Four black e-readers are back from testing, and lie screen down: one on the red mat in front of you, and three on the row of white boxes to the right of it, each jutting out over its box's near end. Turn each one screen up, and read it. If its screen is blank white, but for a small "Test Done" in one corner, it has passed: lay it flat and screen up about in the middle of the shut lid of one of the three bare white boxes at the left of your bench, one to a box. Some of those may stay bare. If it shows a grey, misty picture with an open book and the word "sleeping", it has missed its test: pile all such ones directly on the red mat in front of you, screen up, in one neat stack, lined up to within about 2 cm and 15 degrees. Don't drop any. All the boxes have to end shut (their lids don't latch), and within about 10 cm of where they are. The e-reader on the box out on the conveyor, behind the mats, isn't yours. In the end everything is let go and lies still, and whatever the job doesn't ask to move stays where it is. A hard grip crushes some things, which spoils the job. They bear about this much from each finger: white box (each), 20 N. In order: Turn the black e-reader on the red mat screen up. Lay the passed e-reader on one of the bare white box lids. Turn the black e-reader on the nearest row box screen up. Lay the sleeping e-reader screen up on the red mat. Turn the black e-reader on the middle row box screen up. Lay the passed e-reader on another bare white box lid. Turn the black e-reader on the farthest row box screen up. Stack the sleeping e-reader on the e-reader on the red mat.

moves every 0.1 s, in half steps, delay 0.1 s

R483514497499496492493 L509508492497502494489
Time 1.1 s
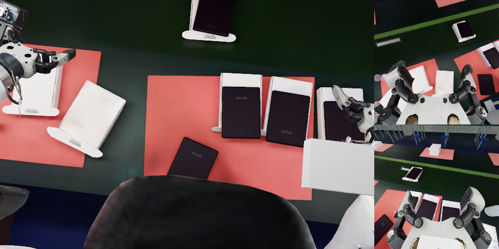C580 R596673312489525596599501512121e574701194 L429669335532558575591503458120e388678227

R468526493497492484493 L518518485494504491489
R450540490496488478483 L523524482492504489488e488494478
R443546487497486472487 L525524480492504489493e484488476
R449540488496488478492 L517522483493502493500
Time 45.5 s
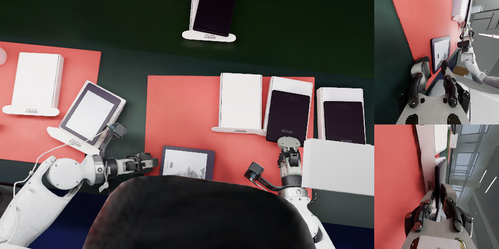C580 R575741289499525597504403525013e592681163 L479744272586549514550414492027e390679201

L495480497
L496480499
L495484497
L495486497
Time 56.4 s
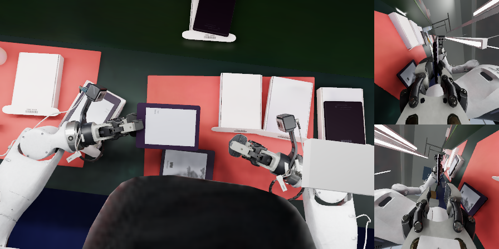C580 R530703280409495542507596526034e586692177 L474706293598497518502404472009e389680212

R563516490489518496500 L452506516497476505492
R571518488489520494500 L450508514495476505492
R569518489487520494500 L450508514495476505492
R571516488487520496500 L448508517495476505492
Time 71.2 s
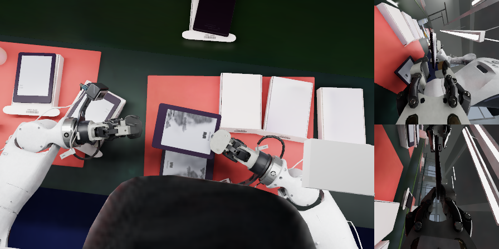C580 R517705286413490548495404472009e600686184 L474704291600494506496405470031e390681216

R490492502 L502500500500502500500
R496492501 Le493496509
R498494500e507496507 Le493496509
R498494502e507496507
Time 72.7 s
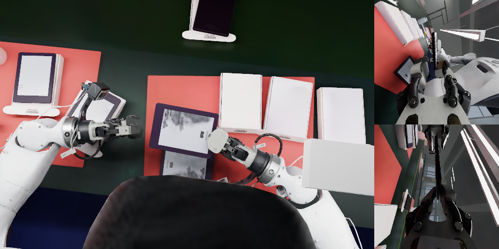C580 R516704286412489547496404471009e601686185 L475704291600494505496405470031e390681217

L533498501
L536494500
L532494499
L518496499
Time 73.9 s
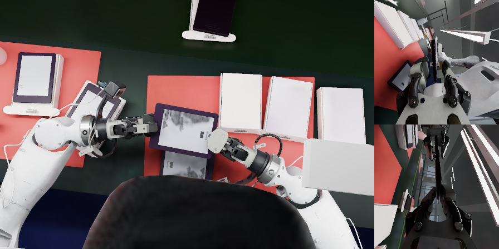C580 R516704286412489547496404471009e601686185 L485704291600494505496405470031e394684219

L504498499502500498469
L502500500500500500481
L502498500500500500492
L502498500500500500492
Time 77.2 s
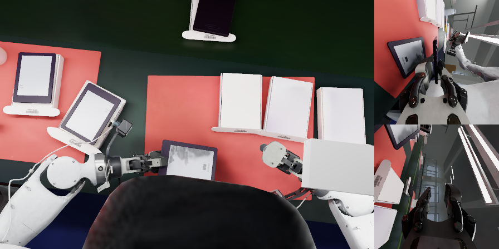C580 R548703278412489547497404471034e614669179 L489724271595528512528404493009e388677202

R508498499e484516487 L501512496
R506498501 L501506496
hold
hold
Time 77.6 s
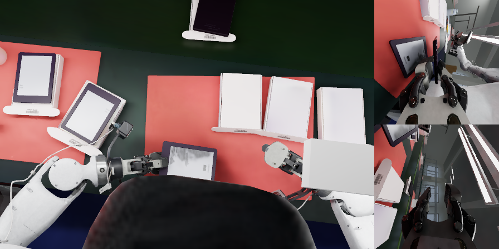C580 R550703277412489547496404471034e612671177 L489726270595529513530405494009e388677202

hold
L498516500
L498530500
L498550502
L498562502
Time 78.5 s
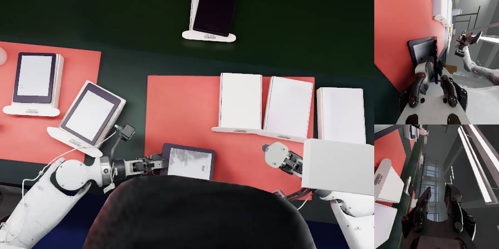C580 R550703277412489547497404471034e612671177 L489737270595530513531405494010e392681203

L496508503502500512510
L492516501503500518500
L490524500504500522507
L490526500504500522505
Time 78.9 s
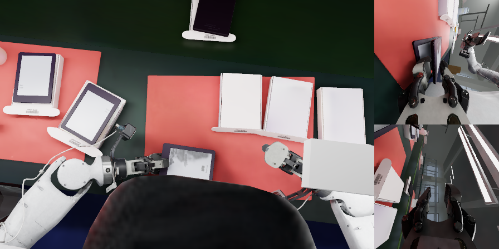C580 R550703277412489547497404471034e612671177 L488740271591539513540408493021e392681204

L490524500501502518505
L492520499501502516500
L486512502502500510500
L480502503
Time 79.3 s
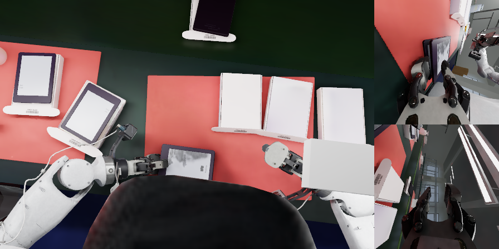C580 R550703277412489547497404471034e612671177 L486744271586549513550414492026e391680204

L468502503
L464500504
L464492504
L466484504
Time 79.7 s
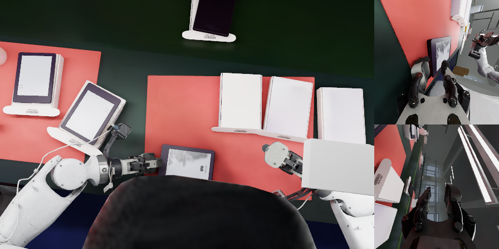C580 R550703277412489547497404471034e612671177 L481743272586549514550414492027e388677204

L478456502
L488436500
L494456499
L496488499e501498494
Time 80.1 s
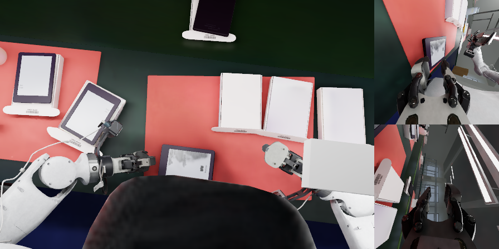C580 R550703277412489547497404471034e612671177 L478735272586549514551414492027e384673203

L496504499e505504495
hold
L496502501
L496502501
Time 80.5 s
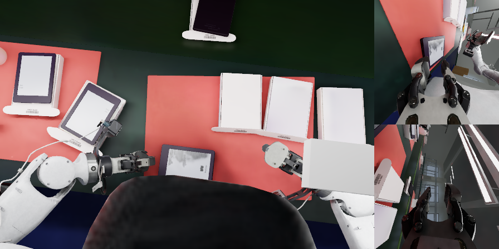C580 R550703277412489547497404471034e612671177 L478734272586549514551414492027e383672202

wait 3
L489480498500500500520
L481460497500500500520
L471430495502502500526
L464412494502502500515
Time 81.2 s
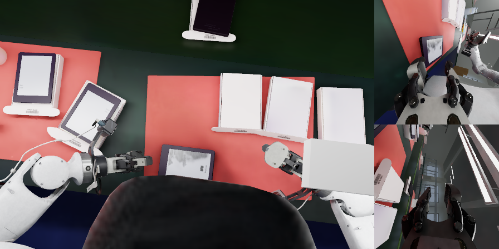C580 R550703277412489547497404471034e612671177 L475728272586549514551414492048e381669201

L477444496502502502509
L493482495
L501498496
hold
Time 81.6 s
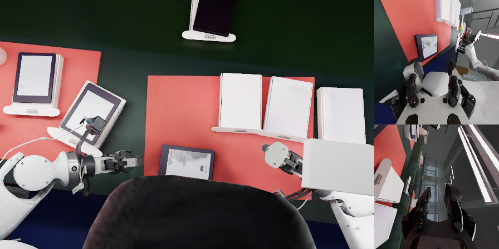C580 R550703277412489547497404471034e612671177 L471719271586550513551414491060e376662200

hold
hold
hold
hold
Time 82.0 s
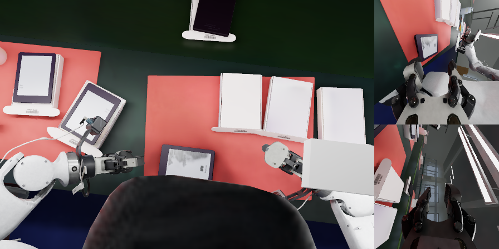C580 R550703277412489547497404471034e612671177 L471719271586550513551414491060e376662200

hold
hold
hold
hold
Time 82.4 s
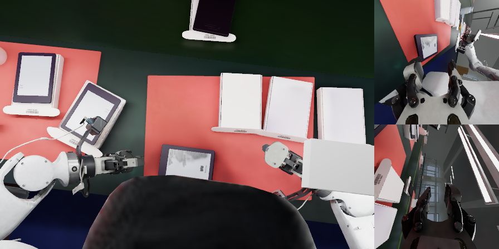C580 R550703277412489547497404471034e612671177 L471719271586550513551414491060e376662200

hold
hold
hold
hold
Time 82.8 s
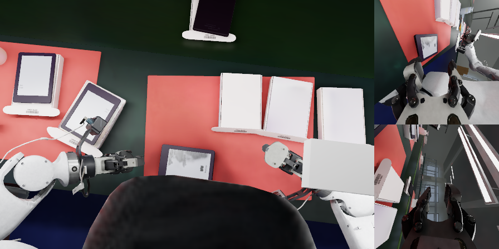C580 R550703277412489547497404471034e612671177 L471719271586550513551414491060e376662200

done
